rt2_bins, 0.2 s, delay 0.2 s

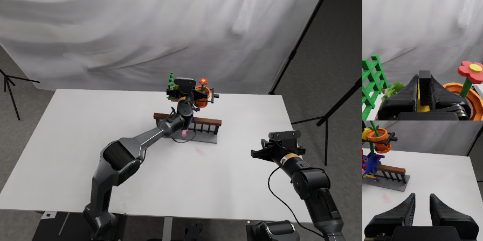R 254 -264 300, 80 11 -58, 14 -99 0, 22. L 523 17 293, 97 -5 -23, -5 -100 0, 14. Camera -98 10 910, 57 4 -82, 6 -100 0

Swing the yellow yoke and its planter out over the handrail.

0 128 128 128 128 128 128 198 131 128 124 128 128 128 255
